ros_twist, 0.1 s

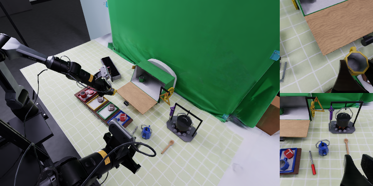R 251 -289 218, 83 2 -56, 3 -100 1, 20. L 375 61 101, 56 -30 -77, -44 -90 3, 32. Camera 125 -444 698, 45 48 -75, 74 -68 0

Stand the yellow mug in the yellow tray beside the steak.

right_twist: {linear: {x: 0.000, y: 0.000, z: 0.000}, angular: {x: 0.00, y: 0.00, z: 0.00}}
right_gripper: {position: 0.020}
left_twist: {linear: {x: -0.136, y: 0.050, z: -0.006}, angular: {x: -0.06, y: -0.11, z: -0.26}}
left_gripper: {position: 0.021}
